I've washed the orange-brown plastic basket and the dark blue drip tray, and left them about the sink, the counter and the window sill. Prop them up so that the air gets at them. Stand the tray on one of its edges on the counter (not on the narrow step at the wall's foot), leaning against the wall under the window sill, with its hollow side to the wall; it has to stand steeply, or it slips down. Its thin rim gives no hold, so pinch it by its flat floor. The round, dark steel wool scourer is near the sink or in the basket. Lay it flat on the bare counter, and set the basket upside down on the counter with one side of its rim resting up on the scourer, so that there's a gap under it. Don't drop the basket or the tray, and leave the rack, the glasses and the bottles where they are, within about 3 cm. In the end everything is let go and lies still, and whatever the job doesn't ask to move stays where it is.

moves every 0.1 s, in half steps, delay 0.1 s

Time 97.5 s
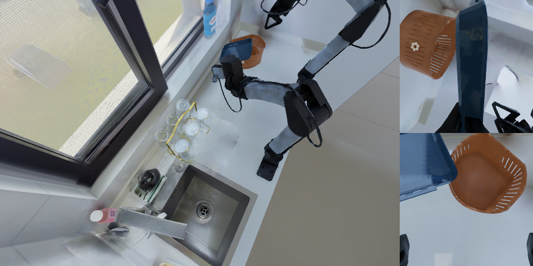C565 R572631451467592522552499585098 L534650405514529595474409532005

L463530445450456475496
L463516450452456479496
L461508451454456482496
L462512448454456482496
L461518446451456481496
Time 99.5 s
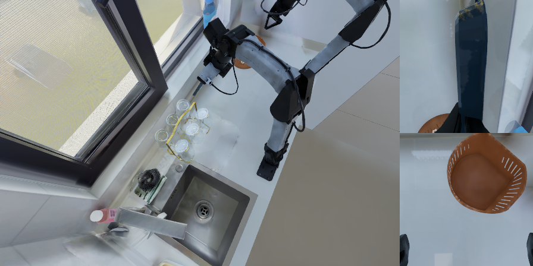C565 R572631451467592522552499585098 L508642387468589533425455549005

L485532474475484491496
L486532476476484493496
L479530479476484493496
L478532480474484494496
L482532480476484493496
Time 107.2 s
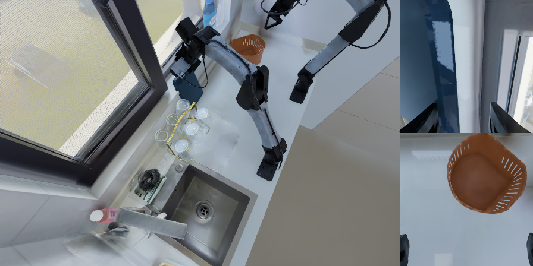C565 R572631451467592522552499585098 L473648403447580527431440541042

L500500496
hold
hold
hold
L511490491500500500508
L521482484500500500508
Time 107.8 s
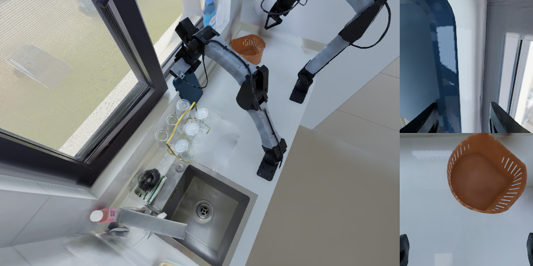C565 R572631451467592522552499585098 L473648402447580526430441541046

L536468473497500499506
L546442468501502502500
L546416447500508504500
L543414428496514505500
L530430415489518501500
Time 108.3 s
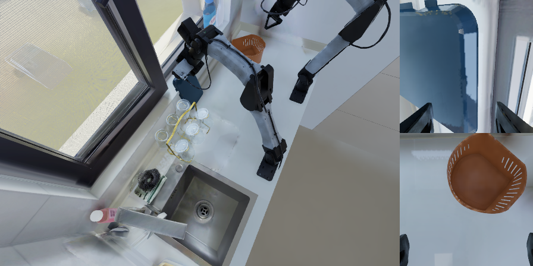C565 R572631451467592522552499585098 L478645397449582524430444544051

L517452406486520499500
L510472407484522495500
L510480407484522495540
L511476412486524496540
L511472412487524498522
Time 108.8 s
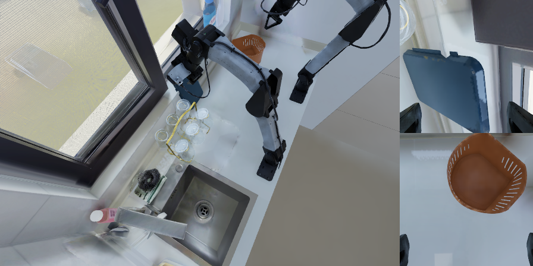C565 R572631451467592522552499585098 L477638377452585520434450556091

L512470431492522498500
L511474432492522498507
L510478431490522499506
L505474422491522500500
L506472433495518503500
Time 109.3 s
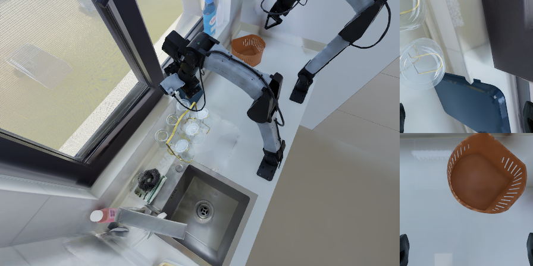C565 R572631451467592522552499585098 L473636361455588517438456566098

L506474433495518503500
L504482434492520502500
L500486425491522500500
L501486436492518502500
R498506501503494496487 L499488436492518502500
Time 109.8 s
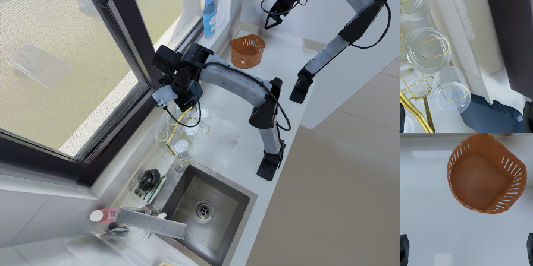C565 R572631451467592522552499585098 L470635346456589514443460572098

R497514502503486494487 L497490440493520504500
R495520503506482490493 L492494431490522503500
R496522505503482489500 L494494444493518504500
R493528504504480486491 L490498441493518504500
R490532503503476485491 L485506444492520502500
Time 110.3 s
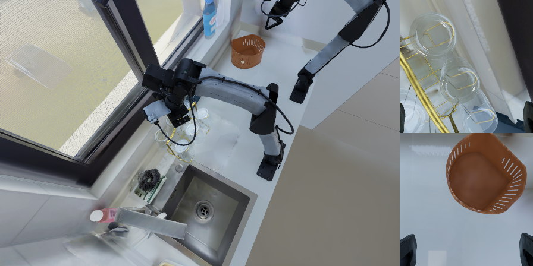C565 R572633451469593521546495589082 L465636329457590510448466579098

R489538501504474482495 L479512436490520503500
R491532500503476485500 L479512450493516504500
R489542501504470482491 L473522451492516502500
R487552501504464477491 L467532452492516502500
R488544500501470481495 L471530468494514501500
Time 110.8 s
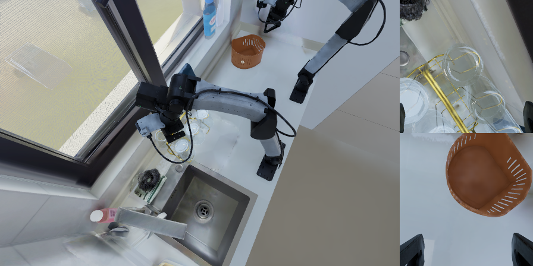C565 R570639452475595518531490594069 L461638316457590507455472584098

R488550500500466479491 L469530460494514501500
R488550500500464479492 L466530455492514502500
R492542498499470482500 L471522468495512503500
R491540496499472482491 L466526459496512505500
R494538497500474484491 L461528458494514506500
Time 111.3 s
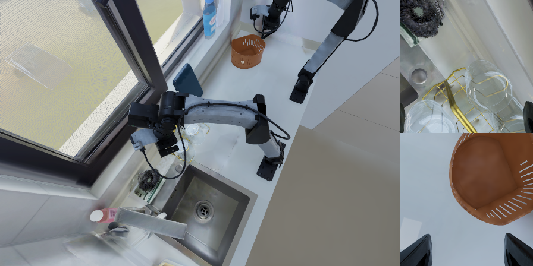C565 R567647452483597514513488598057 L456644306459591504458478588098

R494540494499472482495 L456536449490516508500
R497538495498476485500 L460534456492512507500
R495538496497474483492 L459540459491514505500
R495538496496474484492 L460546461490516506500
R494542494495472482495 L456558454489516504500
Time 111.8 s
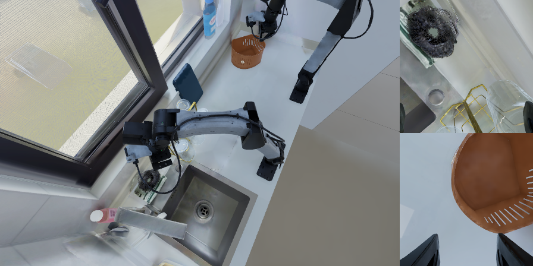C565 R566652452488598512500488599047 L450650296458591501464482591098

R496536493496476484500 L464550460490514503500
R498536492496476484500 L464554463488514502500
R500536491496476484500 L465558467486514503500
R501536493496476484500 L467560470486514503500
R502534492496478484500 L469558469486512503500
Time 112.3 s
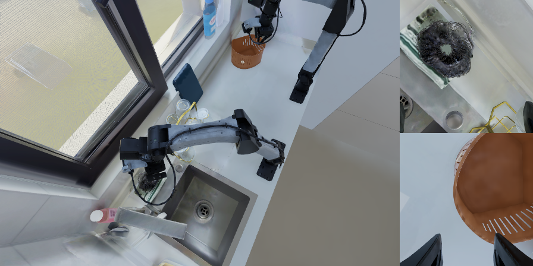C565 R564658452494599509485490598044 L444662287459591498472490595098

R502528492496484489500 L475542475489510504500
R504524491496486489500 L478534480491508505500
R504522491496486489500 L482528487491508505500
R504522491494488490500 L483530491493506504500
R506522490494488490500 L486530492494506501500
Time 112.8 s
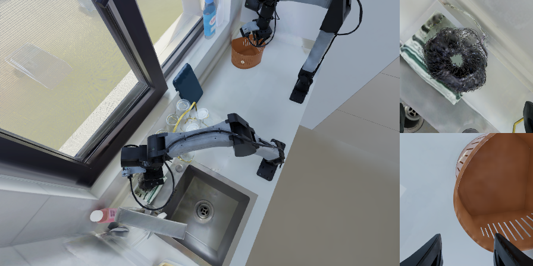C565 R563661452496600509478491597044 L441668283458591494477495597098

R506520490494490490500 L488530491496504500500
R506518490494490490500 L489528492
R506520490494490490500 L491526491497502502500
R505518488494490490500 L492526493497504502500
R506514490495492491500 L493522495
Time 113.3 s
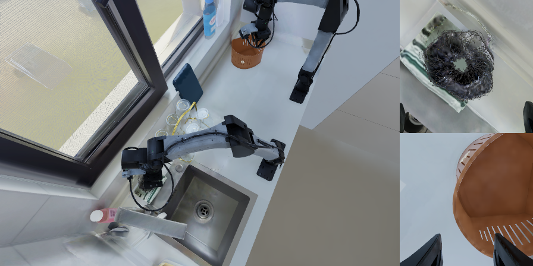C565 R562663452498600508474492596044 L440672282459591493479498598098

R508512489495494491500 L494514497
R508510489496496493500 L495510498
R508510489496496493500 L496510497
R508510489496496493500 L497510499
R509510491496496493500 L497512499
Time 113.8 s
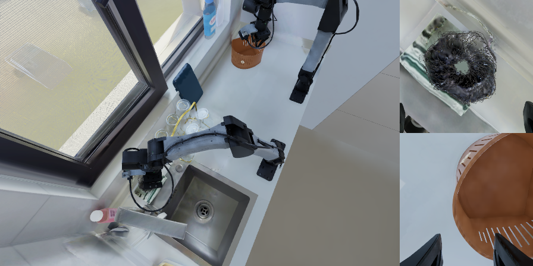C565 R562663452498600508472492596044 L440673282458590493480499598098

R510508492496498493500 L498510501
R508506493497498495500 L498506501
R506502494
R503500496
hold
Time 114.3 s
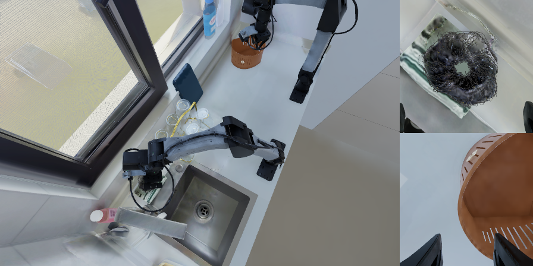C565 R563665451501600506471494596044 L439674281457590492480499598098

hold
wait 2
L496506497499490503500
L491512491498480505500
R496512505499498503500 L488524491498474505500
R492526507500496504500 L483528491498472508500
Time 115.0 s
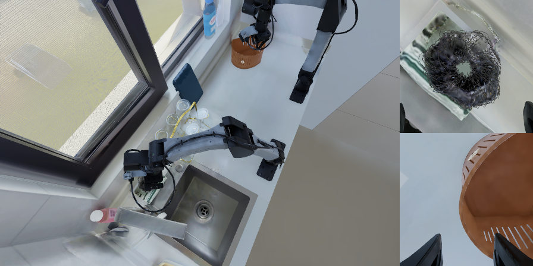C565 R563665451501600506471495595044 L439676281458590490475499597098

R492546507498494505500 L483538494498476505500
R493556508498496505500 L481546495498482505500
R493562508498498505500 L475548496499488503500
R490564508498498505500 L473550497499494503500
R490564508498500505500 L471544498
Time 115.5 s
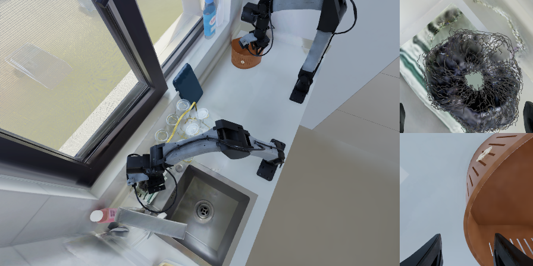C565 R565676450504600504467497594044 L438688279460590486465499594098

R490560508498502505500 L469534494498498505500
R490548508499502507500 L472518495498498505500
R490538508499502507500 L477520496
R489524509499502507500 L488520500
R490516508498502505500 L497520502
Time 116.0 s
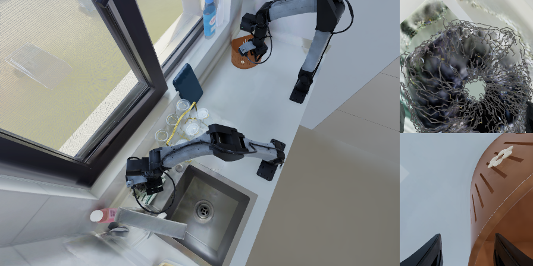C565 R565685449504600504466498594044 L433692278457589485465498594098

R492510507498504505495 L502520503500498496495
R495506503498504505495 L505520504500498496495
R497506502497504504489 L506520503499498494489
R497504502497504504489 L508520502501498493489
R497502502497504504489 L509520504501498493489
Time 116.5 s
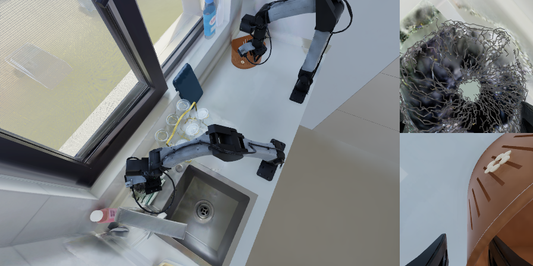C565 R564686450503600504466497594030 L432692278455588485465498594085

R497502504497504504489 L510518501500498491489
R499502503498502501489 L511518503500500491489
R500502500498502501489 L512516500498500492489
R500502500500500500491 L516520500500500491489
R500502500500500500493 L517520502500500491489
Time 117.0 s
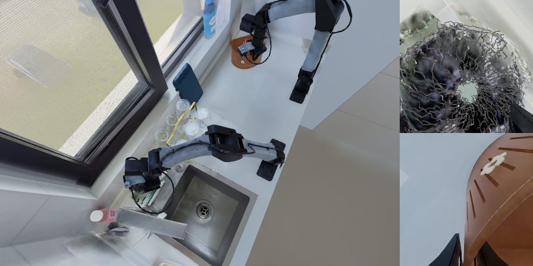C565 R564686450502600503467498594010 L431691277454587484464498593068

R500500500500500500495 L518522504501502490489
R500500500500500500495 L518524504501502490489
R501500502500500500495 L521526504501502490489
R501500502502500499495 L522530506500504488489
R501500502502500499495 L521530509500504488489
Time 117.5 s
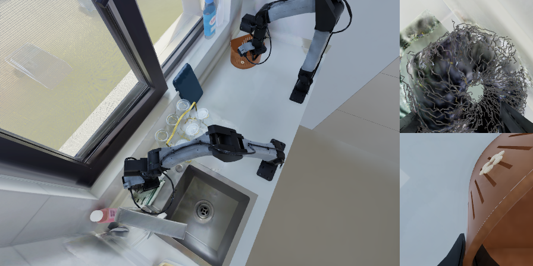C565 R564686450502600503467498595006 L430690277453587483462497592056

R501500502502500499505 L521532509500506488489
L520534512500506488489
L519536514502506487489
L520536516502508487489
L519538517502508487489
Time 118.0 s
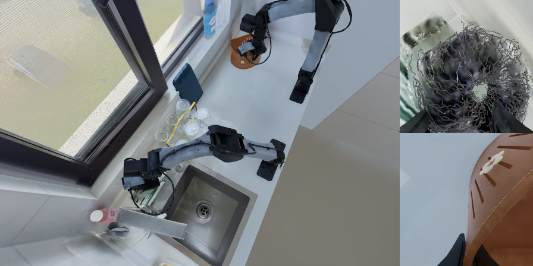C565 R564686450502600503467498595006 L431689276453586482461498592045

L520540519502508487489
L518540520502510487489
L519542522504510486489
L518542524504510486489
L517542527505510488489
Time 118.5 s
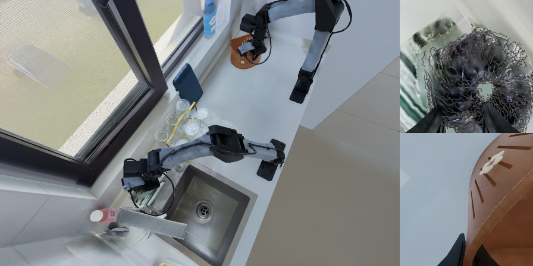C565 R564686450502600503467498595006 L431689274453586480459500591031

L516540530507512487489
L515540531507512487489
L513534532508512489489
L512534534509512491490
L511534537509514491492
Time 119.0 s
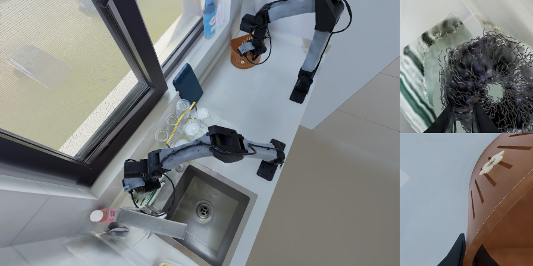C565 R564686450502600503467498595006 L432690273455586477458502591014

L511534540510514490494
L510534543511516491495
L509534545513516490495
L508534548514516492500
L507534549514516492500
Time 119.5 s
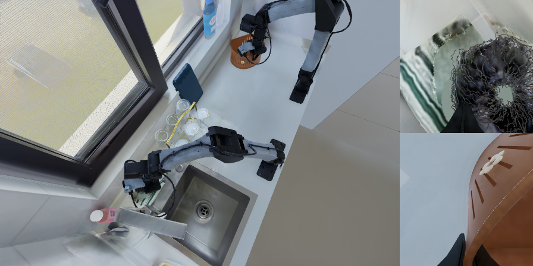C565 R564686450502600503467498595006 L432690272456586475457504590000

L507534549514516492500
R501490497 L512520551516516491505
R503478494 L516508550516514491500
R503468494 L522490552516514491500
R503458494 L528472551516514491500
R499448494 L532456549514514492500
R494440494 L533442548513514495500
R491448496501500506500 L525444541512512498500
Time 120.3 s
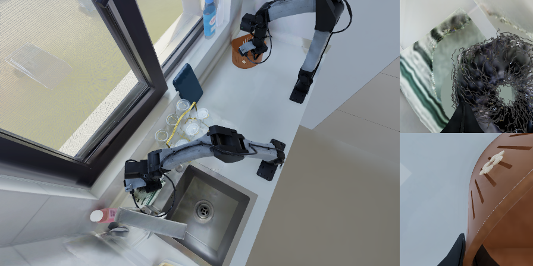C565 R566685450505600502468500595006 L435689273459588478459504591000

R493456495502500508500 L516444532508512502500
R493464495502500508500 L503444526506510506500
R493466495502500508500 L499444523505508509500
R491468496502500508500 L496444523505508509500
R491468496502500508500 L496442523503508510500
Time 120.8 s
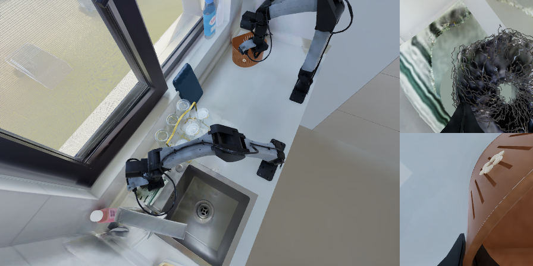C565 R566682450506600502468500595006 L438689275462591481461503592000

R489472497502500508500 L495446519503508510500
R492482498501500506500 L488450511501504513500
R495494496 L485462502500502512500
R498502497 L486478496499500510500
R498502497 L488494495498500505500
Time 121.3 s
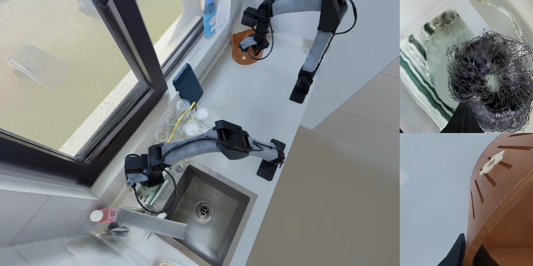C565 R565678450503600504468497595006 L439683278461591485464500593000

L490498494
L493500495
L494500494
L495500496
L498502497
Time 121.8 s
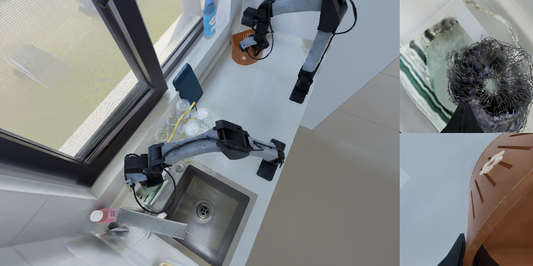C565 R565678449502600503468498595006 L437682278459590485465499593000

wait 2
R489496488493512508500 L492498502499510507540
R477490476487524514500 L486494508498520513540
R467482466483534523500 L489492513497530515540
R459474459483540528500 L493484516498536517540
R454466454482544533500 L494474517497540520540
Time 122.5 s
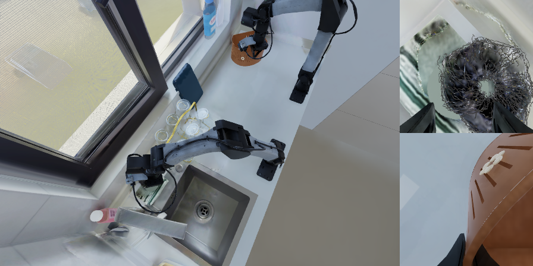C565 R561677445495600497481502598006 L437685280454588489476499597067

R455466452480544534500 L495472516496542523531
R458470448476546531500 L499476514496540523516
R457474451476546531500 L501480513498540522506
R453472453476546531500 L500486512499536519500
R451470454477546533500 L499488510498532517500
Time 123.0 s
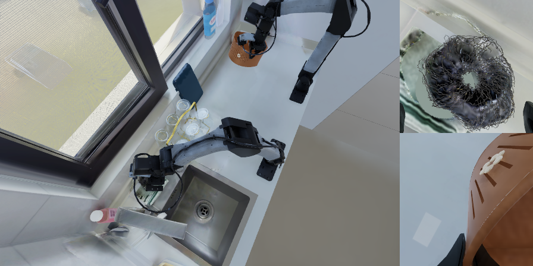C565 R554670436475596490506512599006 L437683282445583501499499600098

R449468457477548533500 L495498507499522514500
R445466459476548536500 L491504505499516510500
R446466464476548536500 L486514503501508506500
R444464465477548538500 L482526501502504503500
R443462467477548538500 L479542500
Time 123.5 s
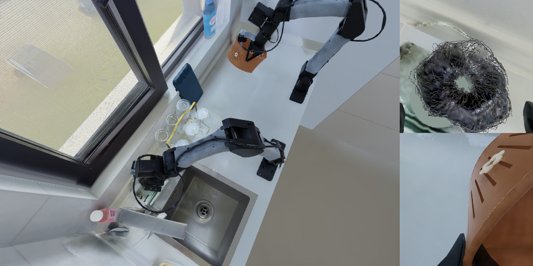C565 R547664426455588488529527592006 L436684282440580505508500600098

R441458468477548540500 L476556502
R440456474477548540500 L474562503
R439456477478548542500 L474556503
R439454481479550541500 L474544503
R440454483480552543500 L476538502
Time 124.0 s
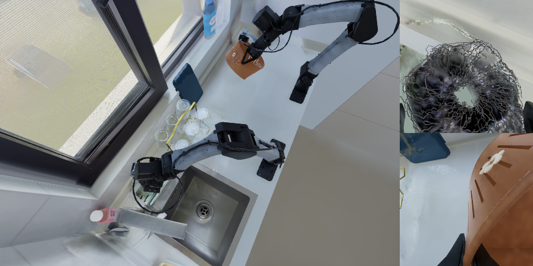C565 R541659417439578488543545578006 L433691282441581505508500600098

R442452486480552546500 L479536503
R443450488480552546500 L481536503
R445448492479554548500 L486532503
R445444492477554549500 L491526505
R448446492478554551500 L494522506
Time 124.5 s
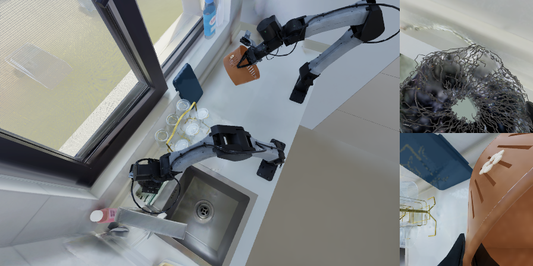C565 R534656408423563496550565557006 L430694281440580505508500600098

R449446494476554552500 L496522505
R451446495474554553500 L496522505
R454450496474554553500 L496522505
R456458495474554551500 L497520504
R458466494473554550500 L498514505
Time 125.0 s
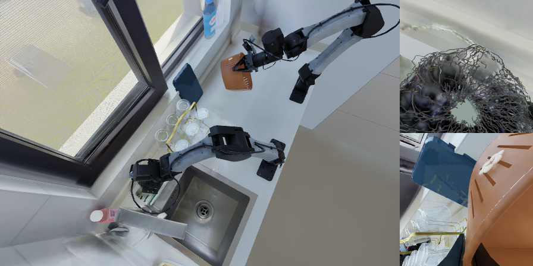C565 R528652401412548507547580537006 L430695281440580505508500600098

R463470495471554550500 L498506505
R468470495471556550500 L498502505
R472478495470554549500 L500502504
R475484491472552548500 L500502504
R476490490472548545500 L502502503
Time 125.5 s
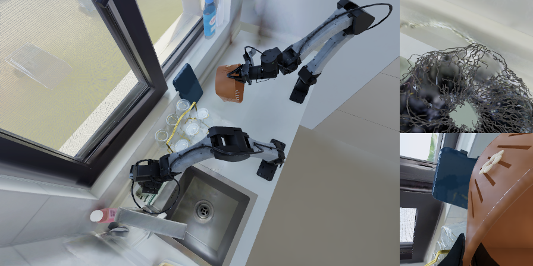C565 R521653392408532522536592515006 L429696281440580505508499600098

R477490488472548545500 L502502503
R478492489475544541500 L502502503
R479488491477538540500
R486482503483532535500
R491486509486526528500
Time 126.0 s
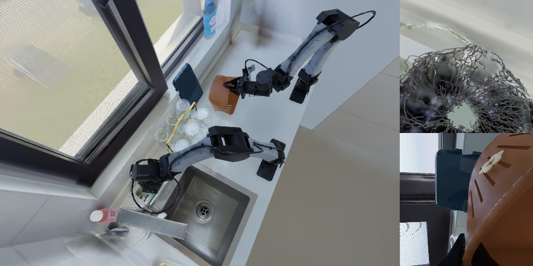C565 R517659385410521537522598498006 L429696282440580506508499600098

R494490510489522522500
R495498507490516519500
R496502505493514516500
R497504506495512512500
R499504510497510511500
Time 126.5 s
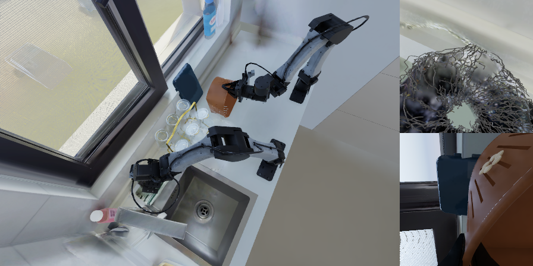C565 R516661385411517542516598493006 L429696282440580506508499600098

R499506510499510510500
R500510509498508508500
R501508511499508507500
R504506511500508504500
R504506511500508504500
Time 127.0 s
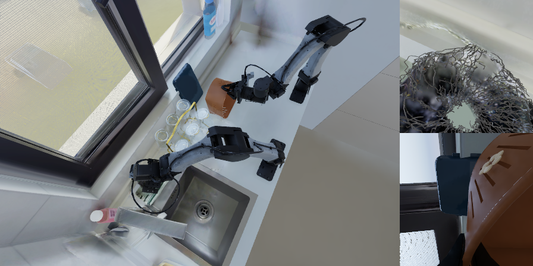C565 R515662385411516542514599492006 L429696282440580506508499600098

R504506511502508503500
R504506511502508503500
R504506511502508503500
R506504510501506502500
R505506509
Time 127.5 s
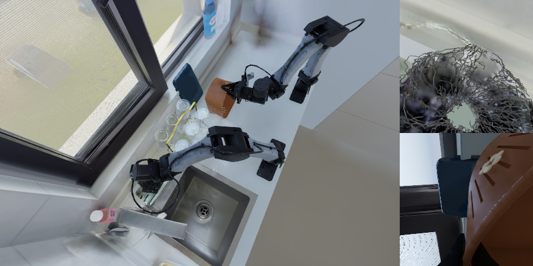C565 R515662385411514544511599491006 L429696282440580506508499600098

R504506507
R502506503
R501506502
R501506502
R501506502
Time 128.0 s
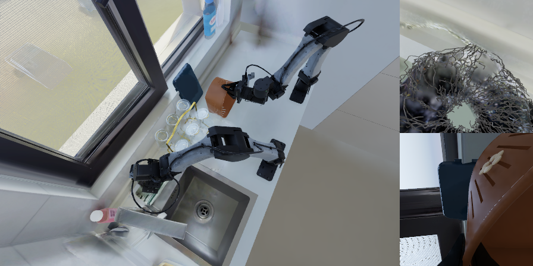C565 R516662386412514545510599491006 L429696282440580506508499600098

R501506502
R500506500
R500506500
R500504500
R500504500
R501504502
R500504500
R500504500502500499537 L502502499499500498495
R500504500502500499537 L502502499499500498495
R500502500500500500521 L502502499499500498490
L500502500500500500490
R499494498 L499500498500500500490
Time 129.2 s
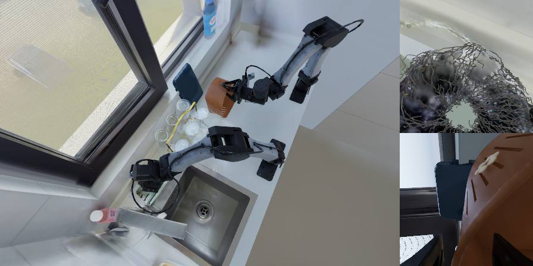C565 R516663386412515545513599493042 L429696282441580506508499600086

R499494498 L499500498500500500490
R499494498 L499500498500500500490
R499494498 L499500498500500500490
R500494500 L499500498500500500495
R500494500 L499500498500500500495
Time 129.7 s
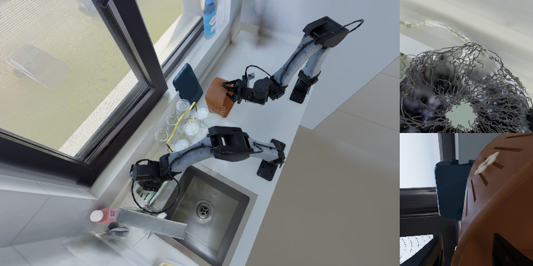C565 R516663386412515545513599493042 L429696282441580506508499600082

R510494497 L502498499500500500495
R519494494498502501500 L503496498499500498505
R532492487 L506484499
R539486480 L510472497
R548478480499498503500 L519452497
